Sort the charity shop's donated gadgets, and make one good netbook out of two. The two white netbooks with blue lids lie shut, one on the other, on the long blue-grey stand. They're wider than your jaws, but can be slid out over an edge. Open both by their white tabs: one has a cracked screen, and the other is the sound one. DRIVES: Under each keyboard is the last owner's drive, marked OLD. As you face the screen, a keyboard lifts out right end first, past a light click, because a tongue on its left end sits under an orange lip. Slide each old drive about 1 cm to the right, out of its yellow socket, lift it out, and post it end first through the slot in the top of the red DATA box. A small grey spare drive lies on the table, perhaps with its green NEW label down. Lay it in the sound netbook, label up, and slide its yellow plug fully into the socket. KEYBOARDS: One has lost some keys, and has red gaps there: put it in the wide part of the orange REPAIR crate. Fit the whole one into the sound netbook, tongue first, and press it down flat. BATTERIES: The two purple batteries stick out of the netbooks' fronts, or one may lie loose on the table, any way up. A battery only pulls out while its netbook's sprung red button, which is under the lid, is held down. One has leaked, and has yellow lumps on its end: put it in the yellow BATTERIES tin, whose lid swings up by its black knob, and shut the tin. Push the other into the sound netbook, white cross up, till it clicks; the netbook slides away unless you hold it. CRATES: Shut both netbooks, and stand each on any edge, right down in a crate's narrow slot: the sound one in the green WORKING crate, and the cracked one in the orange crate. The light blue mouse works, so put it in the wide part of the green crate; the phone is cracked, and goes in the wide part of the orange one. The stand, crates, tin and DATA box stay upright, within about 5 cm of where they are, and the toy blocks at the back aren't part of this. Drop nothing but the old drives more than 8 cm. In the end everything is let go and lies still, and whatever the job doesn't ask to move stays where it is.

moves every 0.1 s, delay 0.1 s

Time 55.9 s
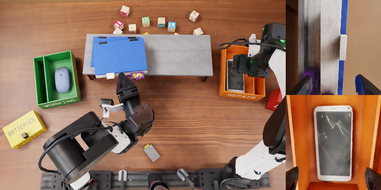C572 R588703338497598520599506487077 L478688328466508594498400507053

L496501515498503500500
L498501514499503499500
L499500510499503499500
L499501510499503499500
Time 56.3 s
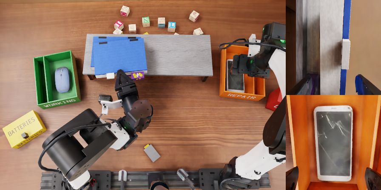C572 R588703338497598520599506487077 L477689331466509594498400509053

L498501510499503499500
L498500512499503499500
L498501511499503499500
L499501509
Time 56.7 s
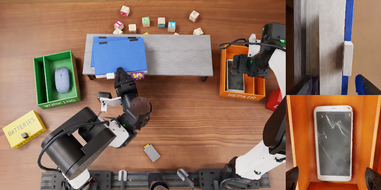C572 R588703338497598520599506487077 L476689333468510594498401510053

L500501506
L500501505
L499500504
L499500504
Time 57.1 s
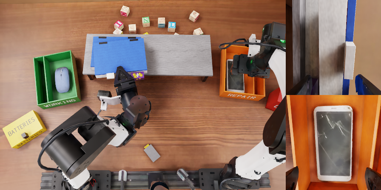C572 R588703338497598520599506487077 L476690334469511594498401511053

L499500504
L499500503
hold
hold
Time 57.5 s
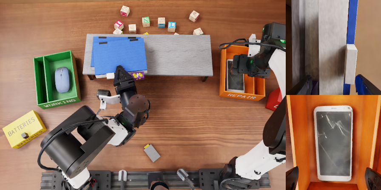C572 R588703338497598520599506487077 L476690335469511594497401511053

hold
hold
L501499500500500500460
L501499500500500500460
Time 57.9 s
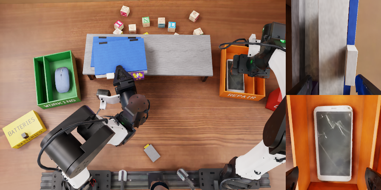C572 R588703338497598520599506487077 L476690335469511594497401511043

L501500500500500500467
L500501499499500500468
L500501499499500500468
L500492499502500499490
